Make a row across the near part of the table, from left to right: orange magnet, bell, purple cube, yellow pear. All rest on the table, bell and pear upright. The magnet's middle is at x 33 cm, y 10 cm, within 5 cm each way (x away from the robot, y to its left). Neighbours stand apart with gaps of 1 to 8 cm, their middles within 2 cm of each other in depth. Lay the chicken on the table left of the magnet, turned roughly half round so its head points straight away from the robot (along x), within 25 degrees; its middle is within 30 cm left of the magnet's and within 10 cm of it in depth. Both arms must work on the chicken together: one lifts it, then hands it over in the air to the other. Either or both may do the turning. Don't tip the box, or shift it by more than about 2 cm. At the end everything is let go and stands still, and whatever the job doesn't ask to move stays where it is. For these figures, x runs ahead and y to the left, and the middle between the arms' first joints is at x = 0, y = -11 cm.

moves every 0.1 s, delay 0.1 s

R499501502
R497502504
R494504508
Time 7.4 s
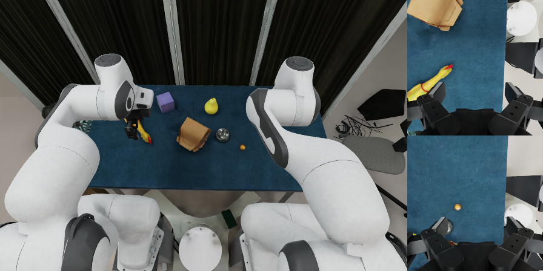C559 R559698371501600500497500400085e554614252 L435700376502600497496497400085e430614259

R491506512
R480514527
R470521540
R458529556
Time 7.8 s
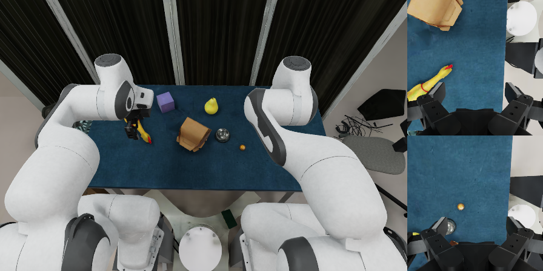C559 R557699375502600502498502400085e554613256 L435700376502600497496497400085e430614259

R450535567497501501500
R446539574496501502500
R445540577496501502500
R445541578496502502500
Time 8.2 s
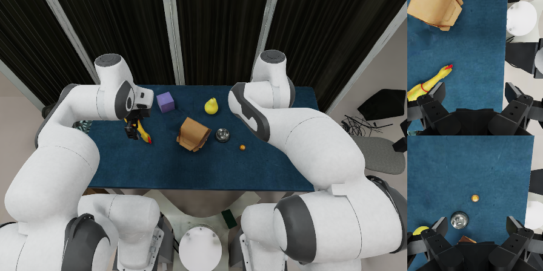C559 R547705389503600504499504400085e554608272 L435700376502600497496497400085e430614259

R445541579496502502500
R446541579497502502500
R448541580497501501500
R449541580
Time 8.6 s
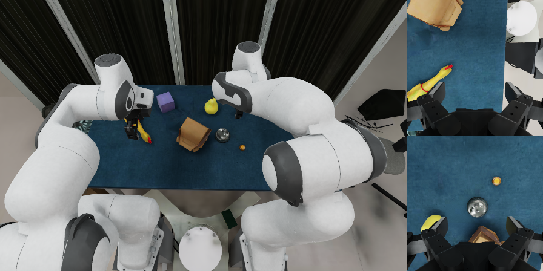C559 R530716412500600502499502400085e552608302 L435700376502600497496497400085e430614259

R449541581
R450544581
R450546580
R458548568
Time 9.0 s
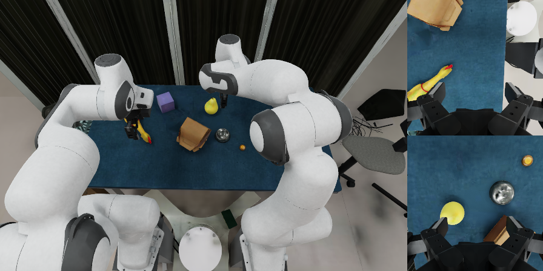C559 R516726433499600502499502400085e549617326 L435700376502600497496497400085e430614259

R466549557498502498500
R479544538498502498500
R490539524498502498500
R498525514498501497500
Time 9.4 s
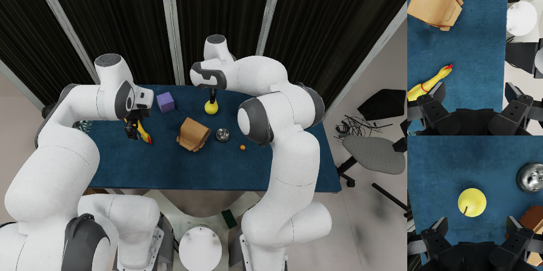C559 R506739447498600501499501400085e545629342 L435700376502600497496497400085e430614259

R501514509499501497500
R501506507
R501503505
R501504504
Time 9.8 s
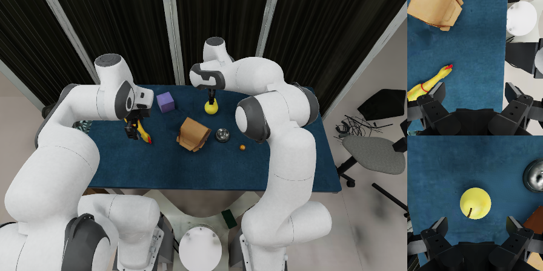C559 R505743449498600500498500400085e544632346 L435700376502600497496497400085e430614259

R502505502499501497500
R502505501
R501504501
R501502501
